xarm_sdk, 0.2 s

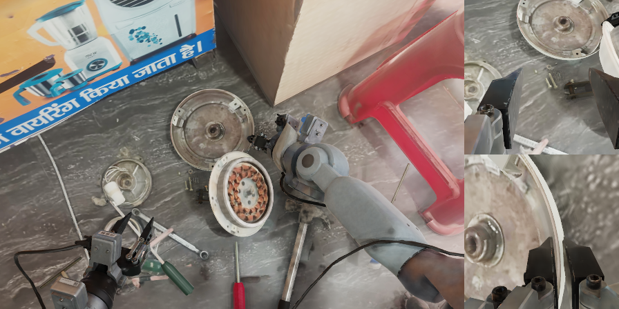R 542 -18 25, 39 44 -81, -21 -81 -54, 7. L 319 191 251, 75 -23 -62, -18 -97 14, 44. Camera 258 13 1104, 22 1 -98, 4 -100 0
right.set_servo_cartesian([541.6, -18.5, 25.3, -146.2, -12.8, -22.9])
right.set_gripper_position(56)
left.set_servo_cartesian([318.6, 190.6, 251.4, 167.2, -50.4, -0.5])
left.set_gripper_position(367)

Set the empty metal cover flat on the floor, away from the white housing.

right.set_servo_cartesian([552.7, -9.5, 41.8, -144.9, -13.1, -23.1])
right.set_gripper_position(0)
left.set_servo_cartesian([318.2, 199.4, 247.4, 169.2, -50.2, -1.5])
left.set_gripper_position(370)
